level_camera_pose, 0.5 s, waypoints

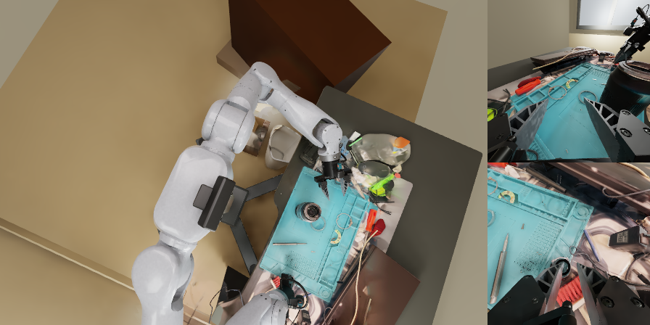R 186 981 -306, 47 88 -2, -4 0 -100, 20. L 362 942 45, 24 41 -88, -96 -1 -27, 60. Camera 1039, 0 98 19, 100 0 0
R547745174547588498496500400020 L590735261524541412404499473060

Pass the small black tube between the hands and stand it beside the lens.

R546752173547588498496500400020
